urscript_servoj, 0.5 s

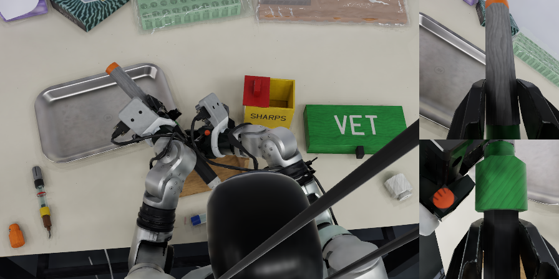R joints -53 0 4 13 37 66 18, 345 93 107, 35 86 -38, 65 -51 -56, 27. L joints -39 9 -8 -10 -50 21 63, 410 148 147, 91 32 -29, 42 -77 48, 27. Camera -104 74 908, 48 -5 -87, -11 -99 0
servoj([-0.9288, 0.0013, 0.0776, 0.2353, 0.6544, 1.1446, 0.3179]) # right
rq_move(170) # right
servoj([-0.6756, 0.1632, -0.1447, -0.1781, -0.8735, 0.3715, 1.1003]) # left
rq_move(170) # left

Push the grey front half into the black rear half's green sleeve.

servoj([-0.9298, -0.0001, 0.0782, 0.2350, 0.6578, 1.1352, 0.3029]) # right
rq_move(255) # right
servoj([-0.7017, 0.1727, -0.1328, -0.1533, -0.8923, 0.3875, 1.0813]) # left
rq_move(255) # left
